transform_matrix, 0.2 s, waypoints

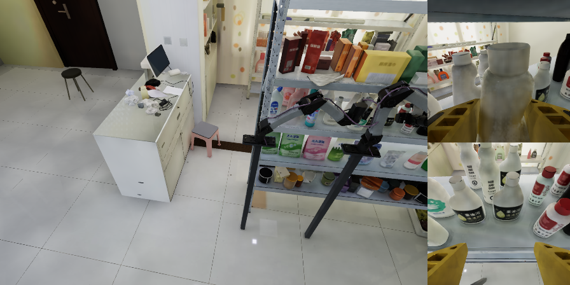R 136 -531 181, 86 0 -51, 0 -100 0, 74. L 207 -318 194, 83 -56 1, -55 -83 -4, 46. Camera -1119 448 1031, 72 10 -69, 14 -99 0
right matrix: 0.507 0.002 0.862 0.136 -0.001 -1.000 0.003 -0.531 0.862 -0.002 -0.507 0.181; gripper: 0.074
left matrix: -0.032 -0.555 0.831 0.207 -0.023 -0.831 -0.555 -0.318 0.999 -0.037 0.014 0.194; gripper: 0.046

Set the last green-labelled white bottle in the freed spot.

right matrix: 0.508 0.002 0.862 0.136 -0.001 -1.000 0.004 -0.531 0.862 -0.003 -0.508 0.180
left matrix: -0.034 -0.535 0.844 0.224 -0.043 -0.843 -0.536 -0.324 0.998 -0.054 0.006 0.197; gripper: 0.029
